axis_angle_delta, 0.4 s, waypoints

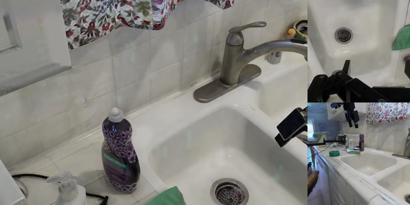R 441 175 251, 23 23 -94, -35 93 14, 87. Camera -41 519 820, 73 -11 -67, -15 -99 0

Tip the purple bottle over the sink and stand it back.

position: 4.2 16.4 -0.4; rotation: 0.18 -0.67 0.72 25.6
